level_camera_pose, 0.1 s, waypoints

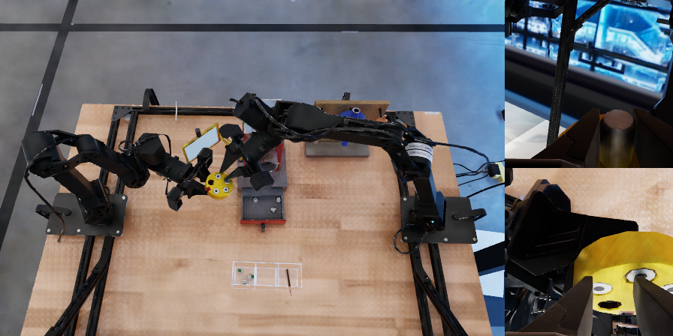R -65 799 359, -68 65 -33, 51 10 -85, 18. L -92 842 335, 89 1 -46, 45 17 88, 16. Camera 1022, 0 91 43, 100 0 0
R484700340432565467551510415018 L477711334589501454545517588016

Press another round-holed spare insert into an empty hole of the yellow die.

R485697340433567467551510415019 L477710334589501455545516588000
